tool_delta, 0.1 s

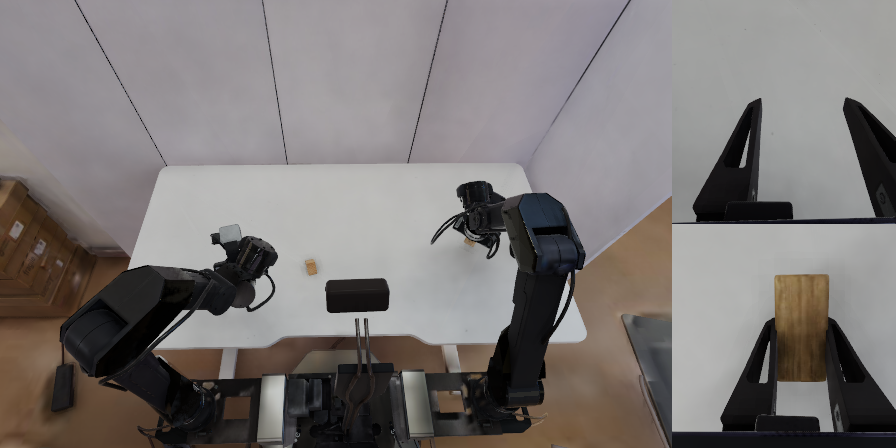R 380 858 543, 30 86 40, 80 0 -60, 29. L -218 777 424, -22 65 73, 96 1 28, 53. Camera 919, 0 83 56, 100 0 0

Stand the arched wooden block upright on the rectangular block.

R519525511497500506471 L500500500500500500501
